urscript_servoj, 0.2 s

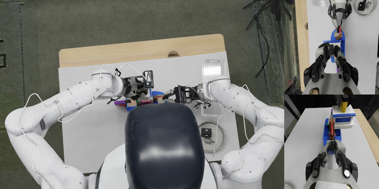R joints -42 -47 -3 -62 -73 -36 -43, 321 -96 99, -1 94 -34, 100 1 -1, 11. L joints 25 -55 3 -91 42 -26 -25, 352 -4 170, 1 -64 -77, -100 -1 0, 13. Camera 93 29 1625, 16 -1 -99, -9 -100 0
servoj([-0.7263, -0.8181, -0.0474, -1.0873, -1.2773, -0.6248, -0.7496]) # right
rq_move(232) # right
servoj([0.4439, -0.9667, 0.0444, -1.5851, 0.7262, -0.4479, -0.4368]) # left
rq_move(226) # left

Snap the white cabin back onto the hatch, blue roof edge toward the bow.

rq_move(255) # right
servoj([0.4943, -0.9544, 0.0226, -1.6274, 0.7550, -0.4275, -0.4566]) # left
rq_move(255) # left
